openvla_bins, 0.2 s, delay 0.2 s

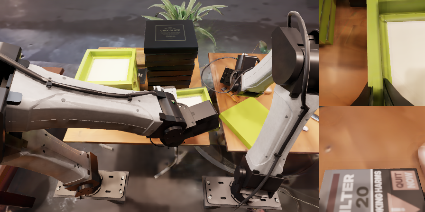R 353 -126 747, 37 -27 89, 89 36 -27, 87. L 19 38 533, -4 -11 99, 99 -11 3, 11. Camera 559, -1 -58 -82

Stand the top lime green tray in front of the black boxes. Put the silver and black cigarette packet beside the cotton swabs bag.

128 128 128 128 128 128 218 124 134 143 128 128 126 24
